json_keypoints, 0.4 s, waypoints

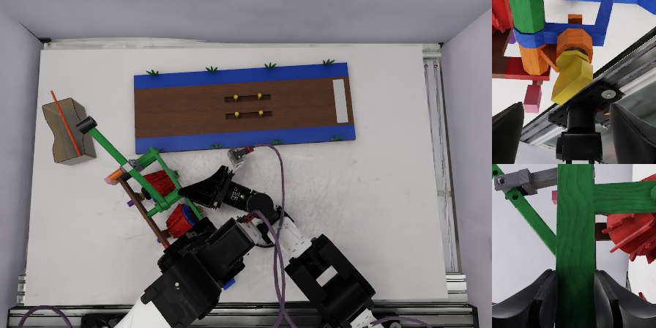R 344 130 101, 38 92 6, -6 9 -99, 28. L 192 93 187, 3 2 -100, -77 -63 -3, 63. Camera 310 -6 841, 13 -1 -99, 0 -100 1
{"right": {"points": [298.1, 19.7, 93.7, 345.5, 128.0, 125.4, 342.4, 132.6, 77.3]}, "left": {"points": [188.6, 91.0, 307.2, 160.2, 66.7, 186.0, 224.0, 118.9, 188.7]}}

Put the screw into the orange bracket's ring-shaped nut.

{"right": {"points": [297.9, 19.6, 93.6, 344.5, 129.2, 111.5, 343.2, 131.2, 91.4]}, "left": {"points": [188.7, 87.6, 310.5, 184.0, 45.5, 190.7, 194.4, 128.6, 190.4]}}
